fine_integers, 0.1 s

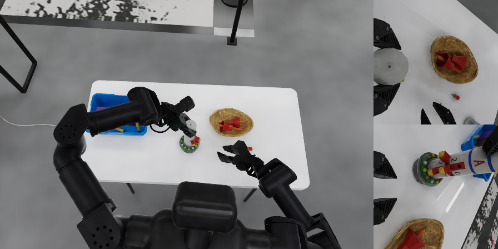R 422 -115 118, 47 54 -70, 76 -65 1, 33. L 486 48 229, 22 -44 -87, -89 -45 -1, 56. Camera -26 35 1298, 44 3 -90, 9 -100 1
42182,-11512,11811,-23914,-11171,-10074,3303,48551,4807,22864,23875,-14784,6323,5602

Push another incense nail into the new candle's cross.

40625,-14225,10505,-24795,-9927,-10271,3428,48433,4776,22666,23866,-14773,6291,4270
